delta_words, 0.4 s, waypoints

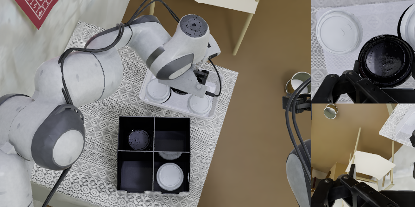R 345 829 294, -2 88 48, -100 2 -8, 88. L 90 1173 468, -1 100 -2, -93 0 36, 79. Camera 1221, 0 95 31, 100 0 0

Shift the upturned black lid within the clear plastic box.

L right 4 down 18 away 6 tipaway 1 tipright 1 close 19
